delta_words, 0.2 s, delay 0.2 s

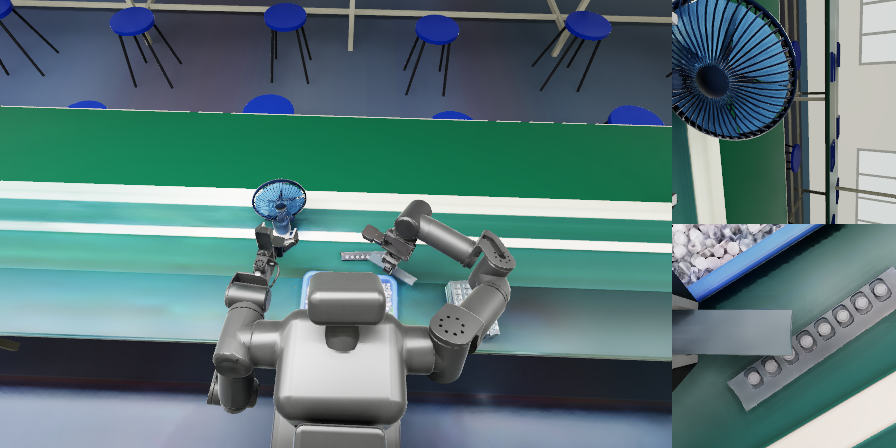R 204 1244 519, -1 100 0, 57 1 82, 33. L -185 1125 624, 20 26 95, 98 -1 -20, 107. Camera 1306, 0 87 49, 100 -1 0

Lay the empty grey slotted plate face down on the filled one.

R left 56 down 1 away 21 ccw 18 close 33
